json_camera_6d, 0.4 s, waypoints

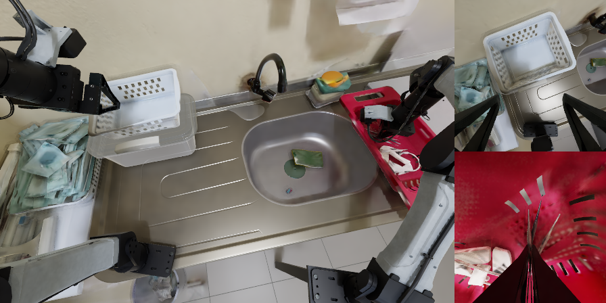R 525 -57 618, 7 51 86, 32 -83 46, 5. L -271 -99 359, 10 1 99, 99 10 -10, 98. Camera 716, -6 -48 -87
{"right": {"position": [0.525, -0.057, 0.618], "rotation": [-0.944, -0.248, 0.219, 0.324, -0.826, 0.461], "gripper": 0.005}, "left": {"position": [-0.271, -0.099, 0.359], "rotation": [0.104, -0.995, -0.001, 0.989, 0.104, -0.103], "gripper": 0.098}}

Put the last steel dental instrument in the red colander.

{"right": {"position": [0.523, -0.059, 0.617], "rotation": [-0.944, -0.256, 0.210, 0.325, -0.834, 0.445], "gripper": 0.022}, "left": {"position": [-0.271, -0.099, 0.359], "rotation": [0.104, -0.995, -0.001, 0.989, 0.104, -0.103], "gripper": 0.098}}
